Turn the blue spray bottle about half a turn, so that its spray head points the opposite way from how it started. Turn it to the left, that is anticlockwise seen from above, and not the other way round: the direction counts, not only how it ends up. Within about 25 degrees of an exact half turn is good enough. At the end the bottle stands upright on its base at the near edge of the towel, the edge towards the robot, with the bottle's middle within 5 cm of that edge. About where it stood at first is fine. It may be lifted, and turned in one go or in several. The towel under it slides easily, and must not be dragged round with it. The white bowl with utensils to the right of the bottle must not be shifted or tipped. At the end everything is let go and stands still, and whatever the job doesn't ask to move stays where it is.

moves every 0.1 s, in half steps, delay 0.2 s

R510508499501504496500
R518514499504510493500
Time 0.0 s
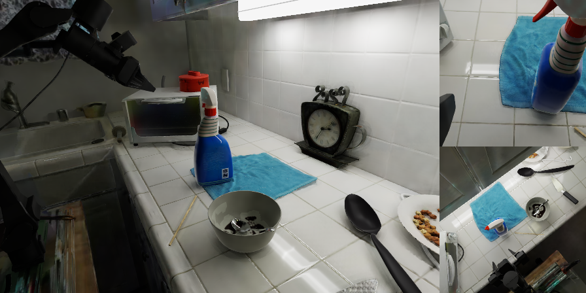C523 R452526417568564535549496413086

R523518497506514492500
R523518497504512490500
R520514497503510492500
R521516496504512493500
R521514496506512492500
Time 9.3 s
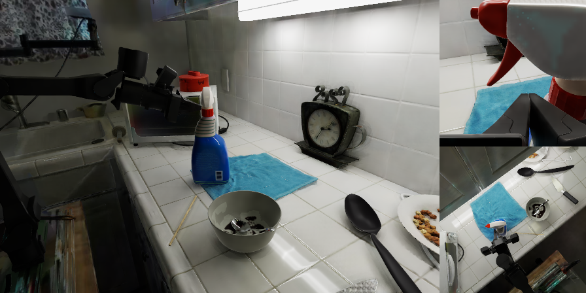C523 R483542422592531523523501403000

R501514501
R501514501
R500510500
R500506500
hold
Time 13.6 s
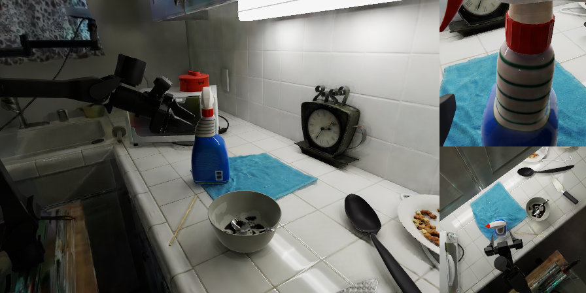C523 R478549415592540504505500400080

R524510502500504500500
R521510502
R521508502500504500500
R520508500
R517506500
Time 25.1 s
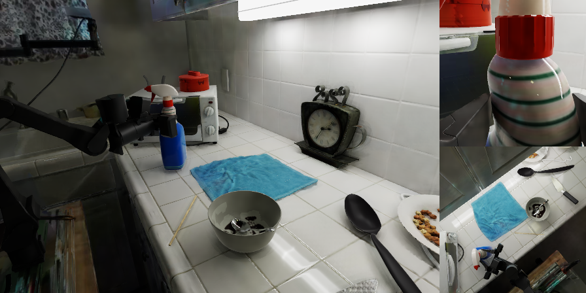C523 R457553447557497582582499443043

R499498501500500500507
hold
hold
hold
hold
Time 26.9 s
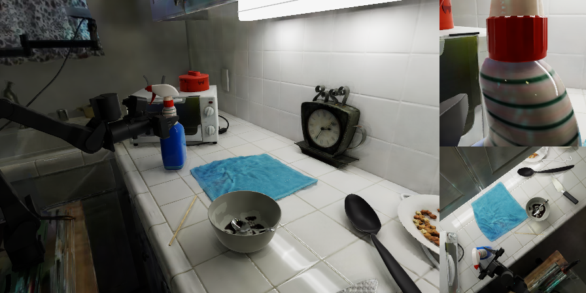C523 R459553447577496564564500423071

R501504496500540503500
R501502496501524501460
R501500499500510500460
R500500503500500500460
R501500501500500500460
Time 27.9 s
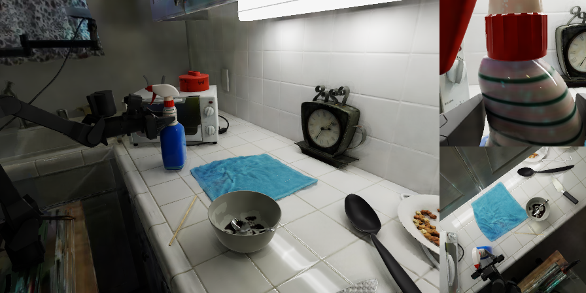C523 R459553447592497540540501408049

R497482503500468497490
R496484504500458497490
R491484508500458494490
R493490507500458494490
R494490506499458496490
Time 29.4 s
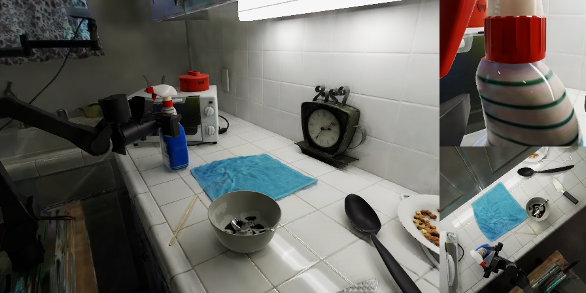C523 R459553447557496582582499443071

hold
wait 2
R500500500501516501500
R500498497501532501500
R503500494501540501500
R504502493503542503500
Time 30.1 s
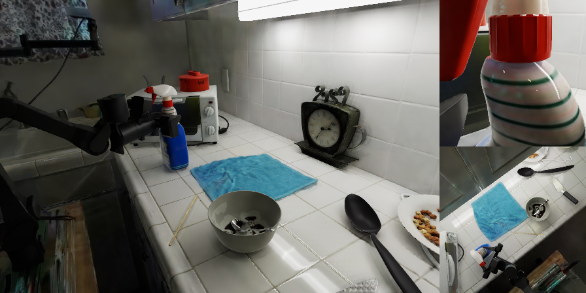C523 R458553448562497579579499438072

R501502496503540503500
R503500494504540501500
R504500493501542501500
R504502496503542503500
R503500497501524501460
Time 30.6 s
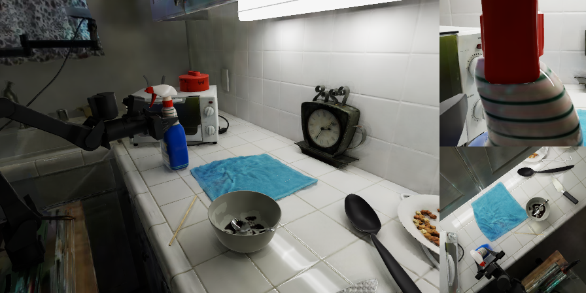C523 R459553447585497552552500415072

R501500499500508500460
R501498501500500500460
R500498500500500500460
R501500499500500500460
R501500499500500500460
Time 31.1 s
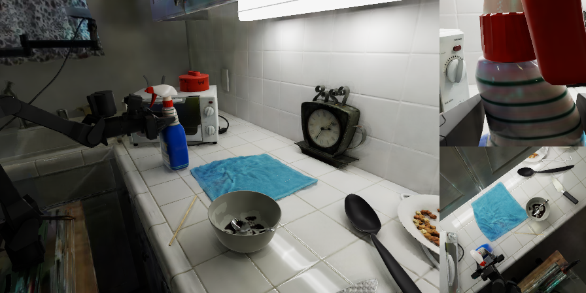C523 R459554446592497540540501408050

R500490500
R500478500
R499478501499484499490
R497482503500468497490
R496482504501458496490
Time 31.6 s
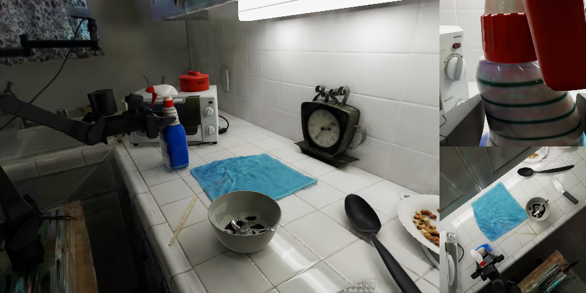C523 R459553446591499540540500409049

R497486506501458496490
R496486504500460494490
R494486506500460494490
R496490504501466496490
R497494503501472496490
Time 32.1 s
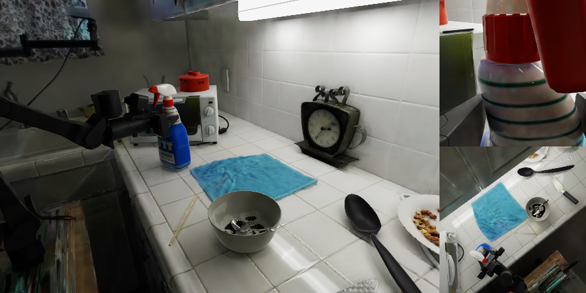C523 R459553447573500568568500427049

R497494503501476496490
R497494503500480497490
R499494501500490497490
R497498500
R499500501
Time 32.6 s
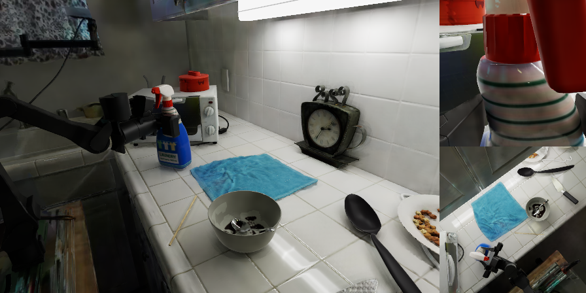C523 R459553447557499582582500443049

R500502500
R500504500
hold
R500500500501500499524
R499498501501500499524
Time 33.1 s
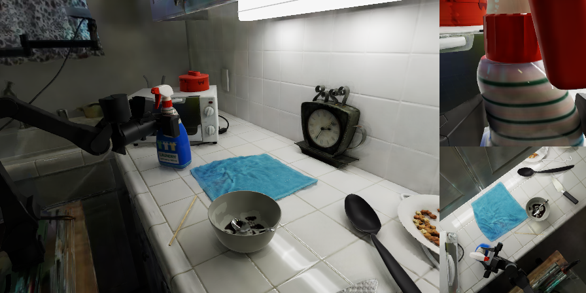C523 R459553447557497582582499443049

R500500500500500500523
hold
hold
hold
hold
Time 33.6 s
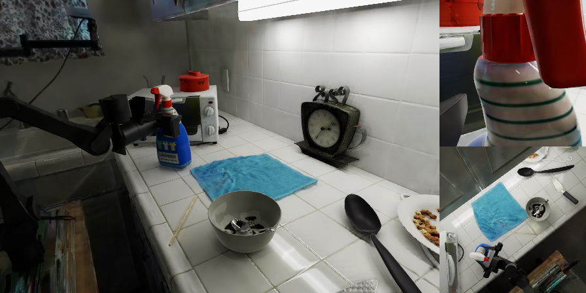C523 R459553447557497582582499443072

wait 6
R501498501501516501500
R506498503501532501500
R508502503503542503500
R508502500504542501500
R504504499503540503500
R504500496503540503500
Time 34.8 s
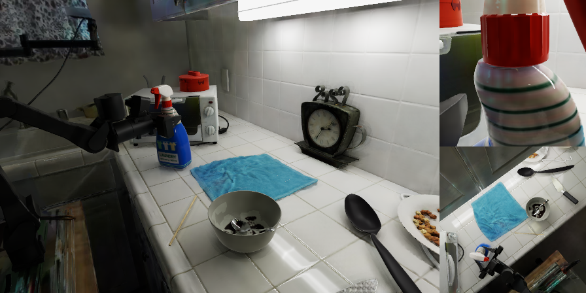C523 R459553448572497569569500428072

R504500496503540503500
R504504496500542503500
R503502497501526501460
R500500500500508500460
R501502499500500500460
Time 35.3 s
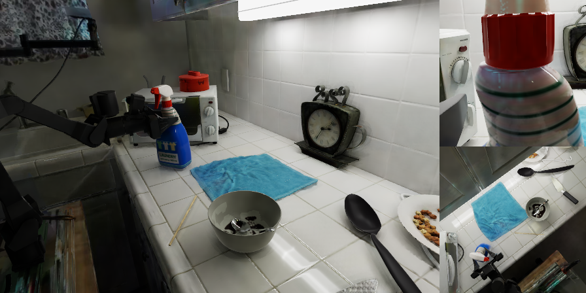C523 R460554448591497541541501409065

R500500500500500500460
R501502499500500500460
R500500500500500500460
R500490500
R500478500
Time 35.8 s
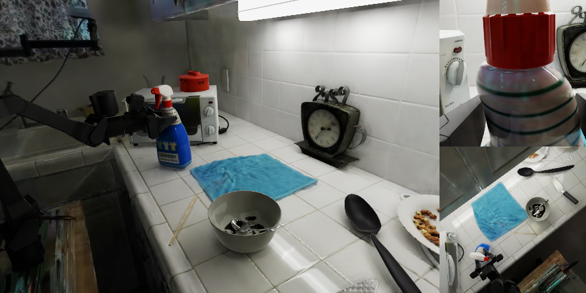C523 R460553448592496539539501408048

R499478501499484499490
R499480501500468497490
R496482504500458497490
R496484504501458496490
R496488504500458494490
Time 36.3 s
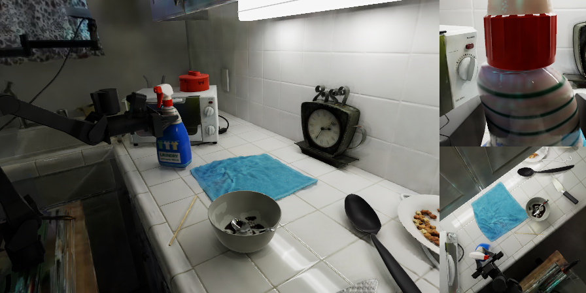C523 R460553448586499551551500414048

R496488504500458494490
R496490504500466494490
R497494503501474496490
R497496503500476497490
R499492501500482497490
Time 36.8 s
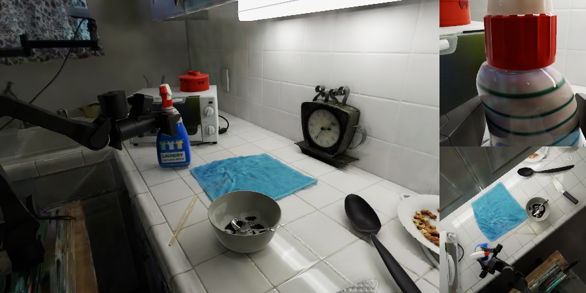C523 R460553449564499577577500436048

R499492501501490496490
R497496500
R499500499
R500502500
R500502500
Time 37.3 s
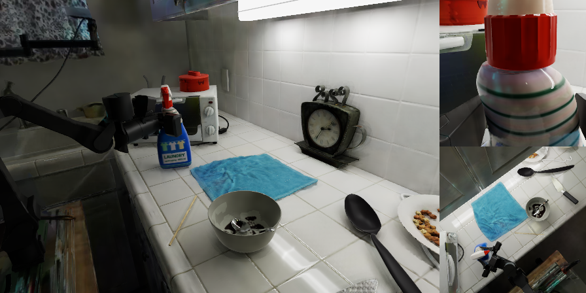C523 R460553449556498583583499444047

hold
R500502500500500500525
R500500500500500500525
R500498500500500500524
hold
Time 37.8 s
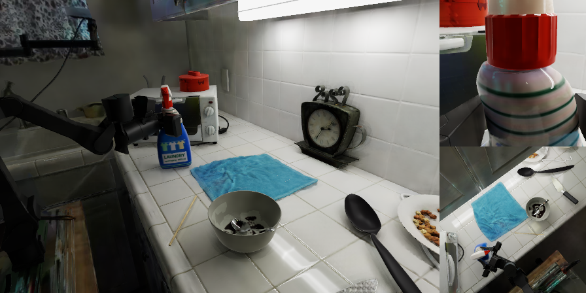C523 R460553449556497583583499444058

hold
hold
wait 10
R501500499497514506500
R501502496493528513500
R504500493490536515500
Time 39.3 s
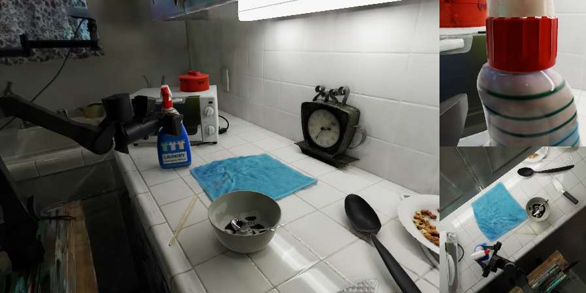C523 R460553449557497582582499443072

R506502492490536515500
R504502493490534515500
R504502496490534515500
R504500496491534517500
R504500496490534515500
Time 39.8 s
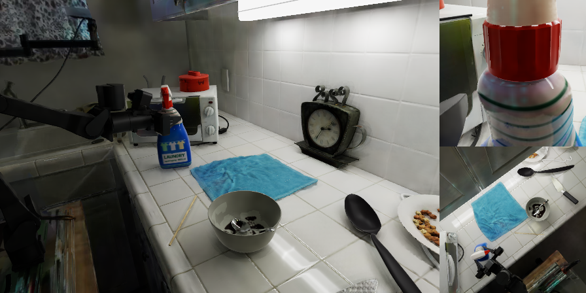C523 R460554448577512563563502422072

R504502496490534515500
R504504496490536515500
R501504496494522508460
R501504499499506504460
R501504499499500501460
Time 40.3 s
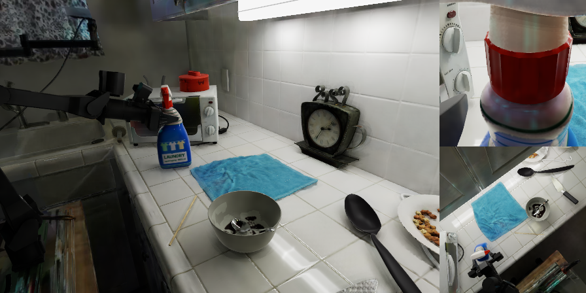C523 R460554447589527537538501407064

R500500500500500500460
R500500500500500500460
R501502499500500500461
R500500500500500500461
R501490499
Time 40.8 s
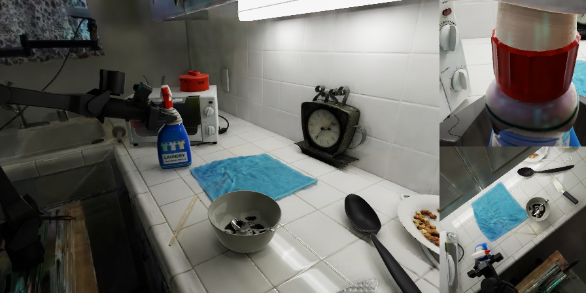C523 R460554448589528536537501407040

R500476500
R499466499
R499462499
R500462500
R500472500
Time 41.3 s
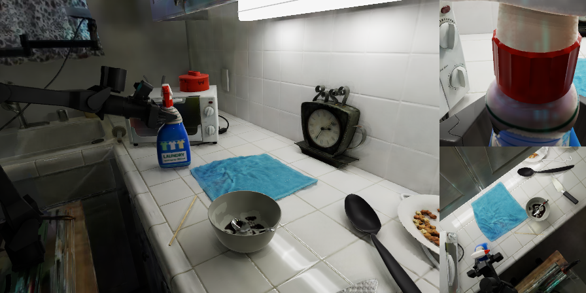C523 R460552447588531535537499407040

R499484499
R499490499
R497488500
R499488501
R500488500
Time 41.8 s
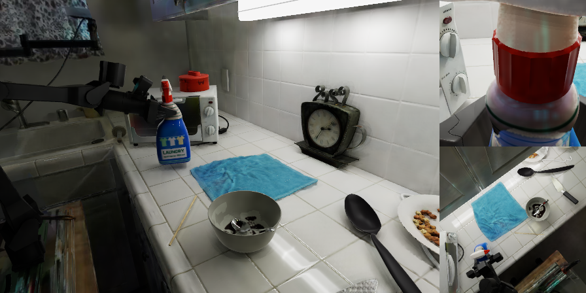C523 R460549447588531535537499407040

R500488500
R500494500
hold
hold
hold
hold
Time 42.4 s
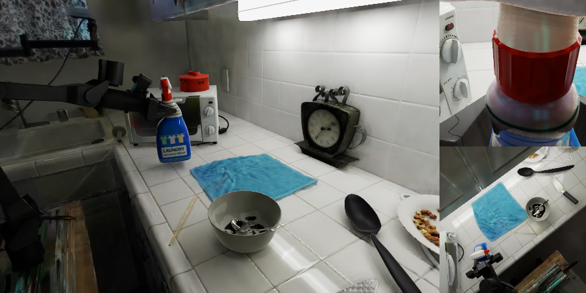C523 R460548447589529536537500407040

hold
R507496490
R514494483499498499490
R517490478499496499490
R519490479499494499490
R516490482
R516494482
R517498480500496500490
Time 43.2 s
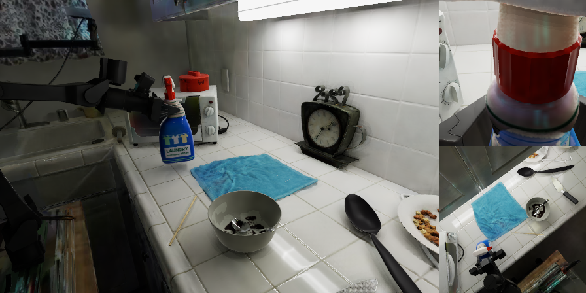C523 R464546443588529537539500408040

R519498479
R517498478500496500490
R517498478
R519498479499496499490
R514498486
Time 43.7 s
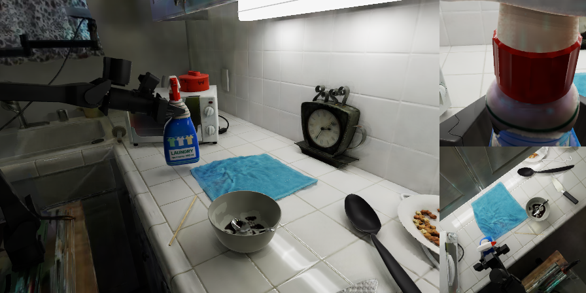C523 R468546437587530539541500409040

R513500487
R516500482500496500490
R519498479
R519498479
R519500479499498499490
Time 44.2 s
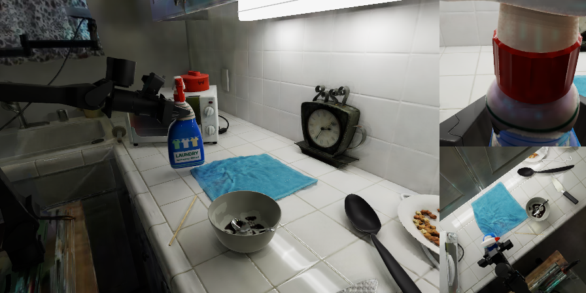C523 R472546432586530541543500410040

R520500478
R522500479499496499490
R514500486
R514500486
R516498482500496500490
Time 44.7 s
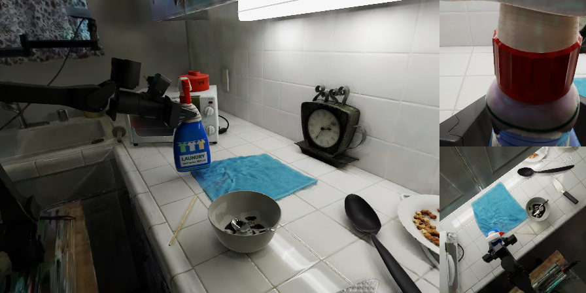C523 R477546427586529543545499411040

R520498478
R520498478499496499490
R520498480
R519498479499496499490
R513498485
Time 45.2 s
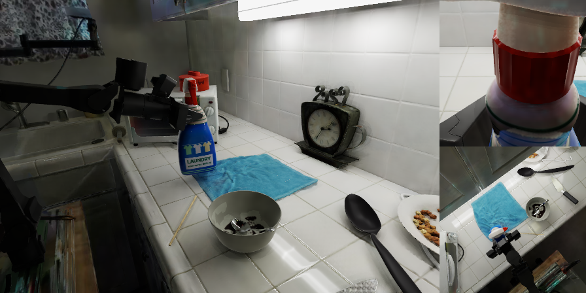C523 R482546422585529545547499412040

R511502489500496500490
R513506487
R516508485500496500490
R514506486
R511504489499496499490
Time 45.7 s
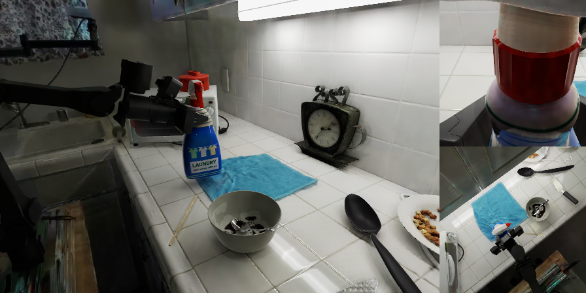C523 R485547417583530547549499413040

R510504490
R509504492500496500490
R506502494
R504504499
R501510501
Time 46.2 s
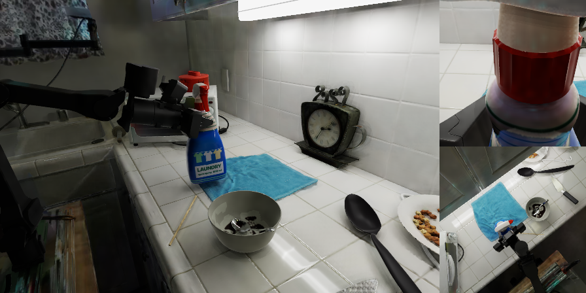C523 R488549414582530548551499414040

R500514500
R500510500
R500508500
R501508501
R500508503
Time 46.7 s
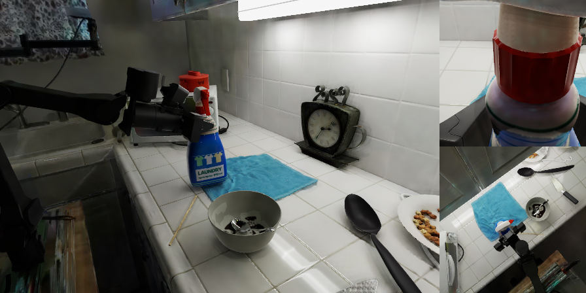C523 R488551414582530549551499414040

R500508500
R500510500
R501510501
R500508500
R500508503
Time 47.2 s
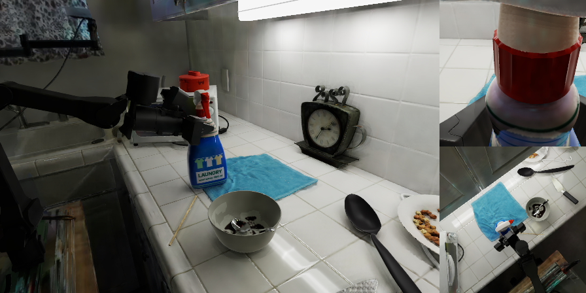C523 R488553414582530549551499414040

R500508503
R500510500
R501506499
R500508500500500500540
R500506500500500500540
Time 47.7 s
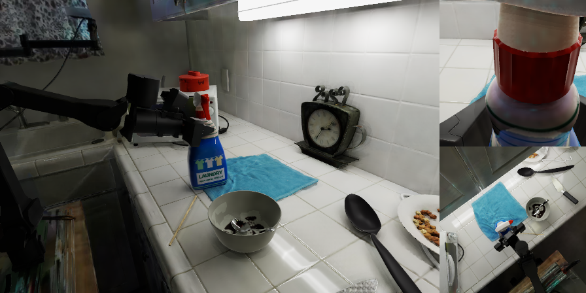C523 R488554414582529549551499414040

R501508501499500501540
R500510500500500503523
R499510501
R500510500
R500506500
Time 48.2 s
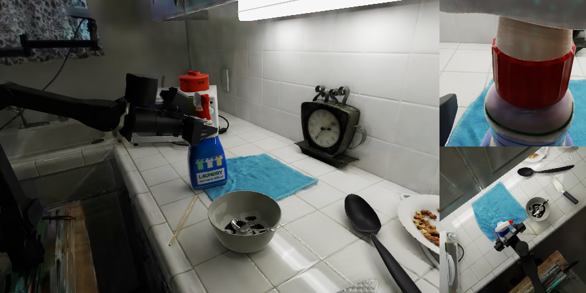C523 R488553414583527549551498414084

hold
hold
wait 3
R490498496500502500500
R482496487500504500500
R476492484500506500500
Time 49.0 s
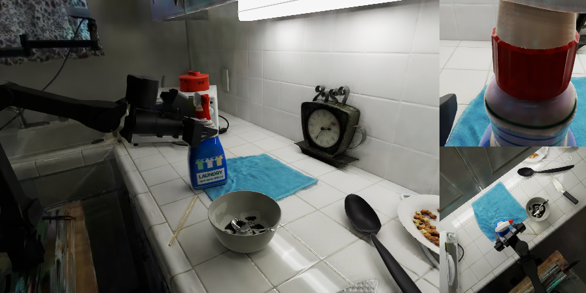C523 R488554414583528549551499414084

R475492483500506500500
R476492484500506500500
R476492484500506500500
R479492487500506500500
R479488490
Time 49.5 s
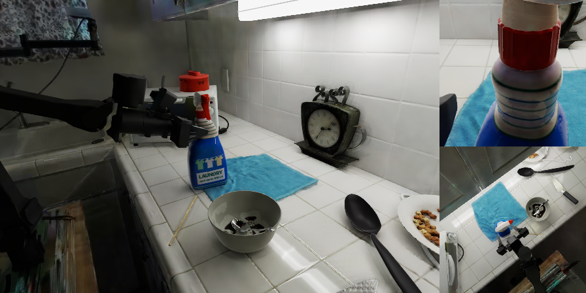C523 R482552411585528545548499412084

R479486490500504500500
R477482491500506500500
R477480491
R476480490500504500500
R476478490501504499500
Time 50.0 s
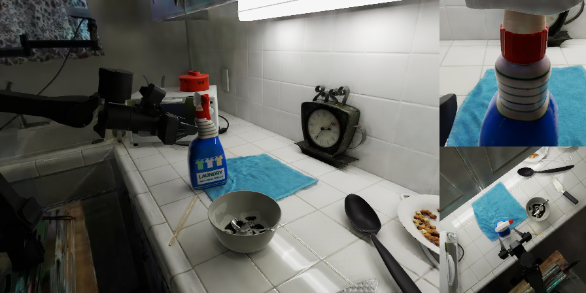C523 R477549408587528541544499410084

R476480490
R486488494
R494492500
hold
hold
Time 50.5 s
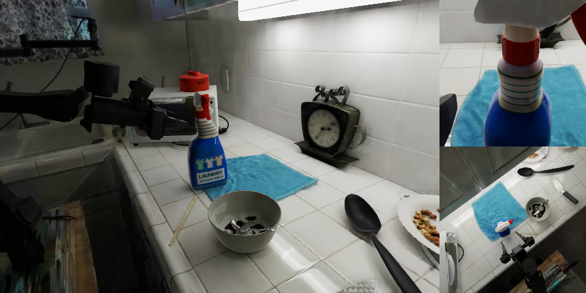C523 R472545406588528539541499409084

R500496500
hold
hold
hold
hold
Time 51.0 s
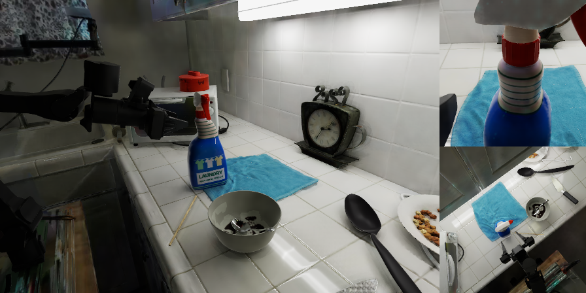C523 R472545406588527539541499409084

hold
hold
hold
hold
hold
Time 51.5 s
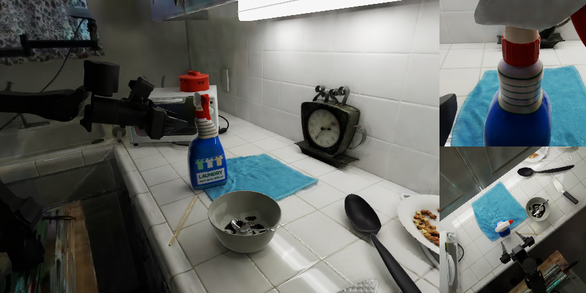C523 R472545406588527539541499409084

hold
hold
hold
hold
hold
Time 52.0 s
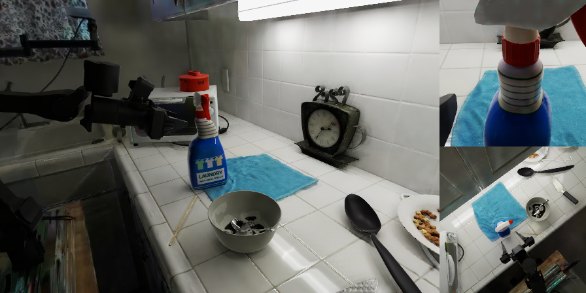C523 R472545406588527539541499409084

done
